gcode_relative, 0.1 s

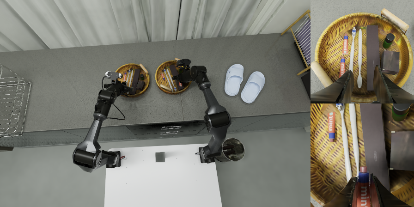R 432 -152 89, 29 31 -91, 15 -95 -28, 12. L 385 180 176, 67 -16 -72, -22 -97 0, 21. Camera -43 -8 1017, 33 2 -94, -5 -100 -3

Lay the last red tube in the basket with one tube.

T1 G91 G1 X1.9 Y6.8 Z-0.4 A0.6 B-0.1 C0.8 S6.0
T2 G91 G1 X0.0 Y0.0 Z0.0 A0.0 B0.0 C0.0 S20.5
